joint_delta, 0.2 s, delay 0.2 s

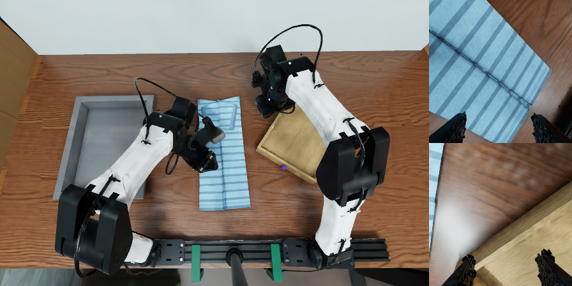R joints 19 123 107 -66 3 -6, 430 -123 112, 13 -1 -99, 37 -93 6, 39. L joints -19 96 66 -57 32 25, 253 66 117, -13 -52 -84, -67 -58 47, 44. Camera 64 35 799, 35 3 -94, 1 -100 -3

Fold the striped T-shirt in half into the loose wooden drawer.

R528563594442461297499 L393407426488373583501
